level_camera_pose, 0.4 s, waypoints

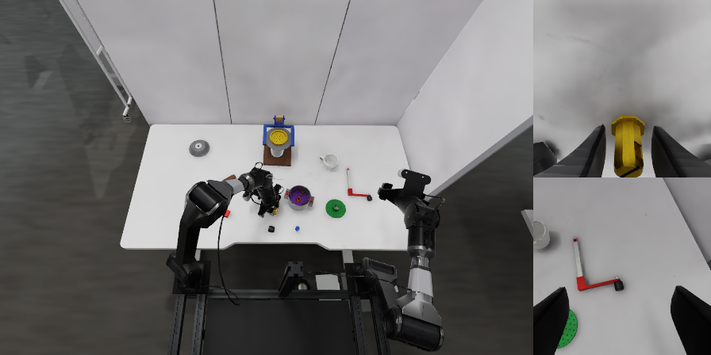R 425 791 380, 16 71 69, 96 6 -28, 74. L 33 1020 404, 22 97 -14, 50 1 87, 32. Camera 1043, 1 88 47, 100 -1 0
R606698345516571569596506472074 L508755351522597486550501587032

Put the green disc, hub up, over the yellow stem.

R586725354496589545600502505045 L490733362525597504560481578033
